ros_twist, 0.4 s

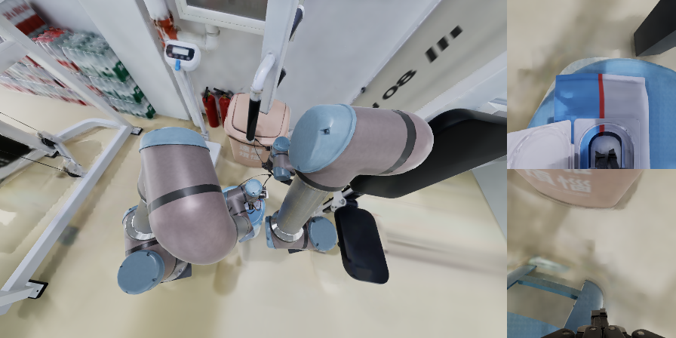R 386 -247 121, 0 0 -100, -15 -99 0, 0. L 223 -92 55, 0 0 -100, -99 12 0, 4. Camera 59 -10 960, 38 -15 -91, -18 -98 8

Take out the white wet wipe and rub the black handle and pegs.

right_twist: {linear: {x: 0.000, y: 0.000, z: 0.000}, angular: {x: 0.00, y: 0.00, z: 0.00}}
right_gripper: {position: 0.000}
left_twist: {linear: {x: 0.011, y: 0.013, z: 0.111}, angular: {x: -0.06, y: -0.01, z: -0.05}}
left_gripper: {position: 0.000}
